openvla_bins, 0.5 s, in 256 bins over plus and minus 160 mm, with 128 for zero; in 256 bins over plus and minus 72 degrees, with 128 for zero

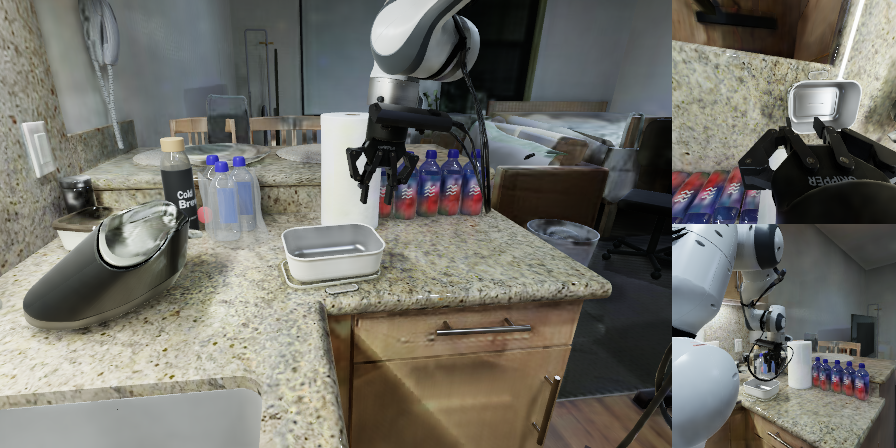R 78 -50 729, -12 94 32, -96 -3 -27, 45. Camera 360, 1 -93 -36

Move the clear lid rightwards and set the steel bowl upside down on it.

124 157 141 134 127 128 129
